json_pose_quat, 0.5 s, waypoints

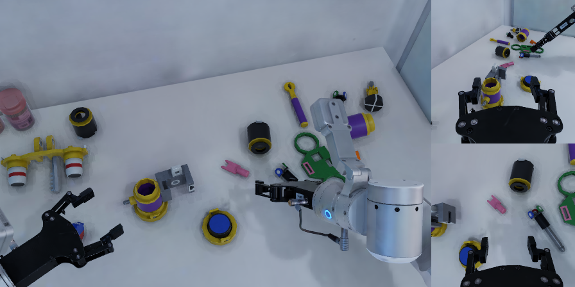R 515 -179 85, 62 26 -74, 3 -95 -30, 57. L 489 105 160, 49 -87 -9, -87 -49 1, 68. Camera 205 -3 744, 53 -12 -84, -21 -98 0
{"right": {"position": [0.515, -0.179, 0.085], "rotation": [0.150, -0.932, 0.037, -0.327], "gripper": 0.057}, "left": {"position": [0.489, 0.105, 0.160], "rotation": [0.345, 0.638, -0.368, 0.582], "gripper": 0.068}}

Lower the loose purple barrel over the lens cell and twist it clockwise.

{"right": {"position": [0.553, -0.267, 0.087], "rotation": [0.163, -0.892, 0.316, -0.277], "gripper": 0.059}, "left": {"gripper": 0.069}}
